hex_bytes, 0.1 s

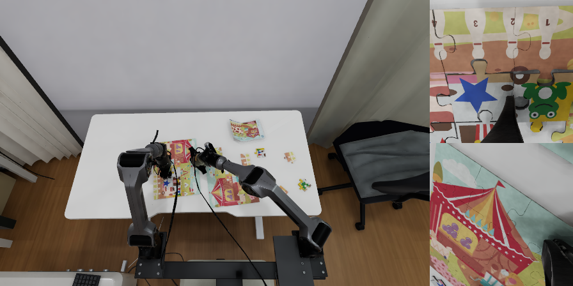R -133 1127 536, -37 88 31, 47 46 -75, 0. L -262 1128 488, 0 100 -1, -12 1 99, 58. Camera 1144, -2 87 50, 100 2 0

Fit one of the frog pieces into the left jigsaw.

800800800800800800FFF800800800800800800449
